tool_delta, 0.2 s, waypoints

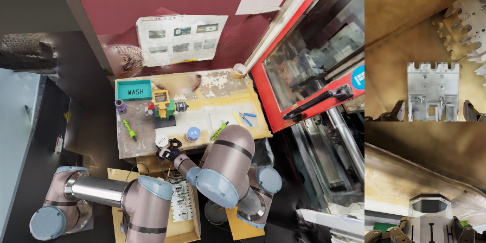R -18 954 212, -52 58 62, -76 0 -64, 67. L -49 1250 -55, 0 100 0, 94 0 -34, 86. Camera 982, 9 94 34, 100 -10 0

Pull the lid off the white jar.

R502500500500501500459 L499499440500500499499
